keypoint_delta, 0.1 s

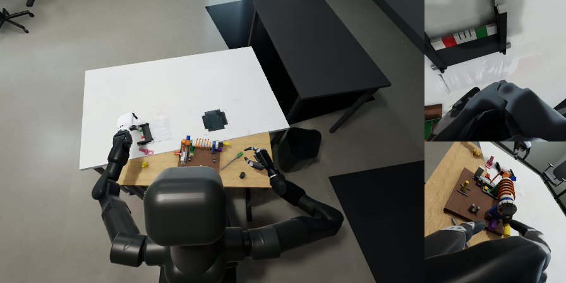R 181 959 442, -92 30 24, 2 -59 81, 31, tips -22 105 164, -24 156 181, -27 98 112, -46 102 113, -63 103 107. L -406 1010 660, 50 76 41, -27 -30 91, 38, tips 47 106 159, 50 167 163, 42 111 103, 62 113 95, 77 117 89. Camera 1125, 1 88 47, 100 -2 0

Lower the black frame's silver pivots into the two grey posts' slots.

R500500500500502496500497503i500500500 L480534485520498488534477476t500501500i500500500r500500500
